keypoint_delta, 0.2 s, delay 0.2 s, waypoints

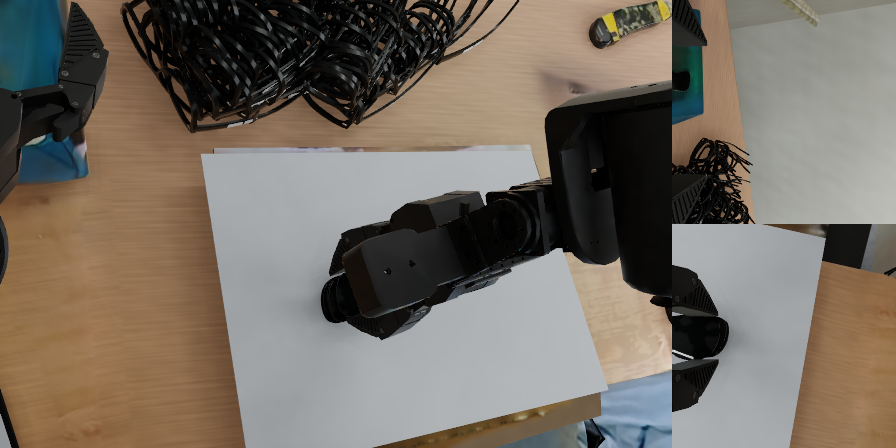R 249 658 154, -17 98 -6, -37 -1 93, 43. L -77 518 324, 3 30 95, 100 0 -4, 108. Camera 759, 31 90 30, 94 -33 0

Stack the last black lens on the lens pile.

R500506497498499508503500491
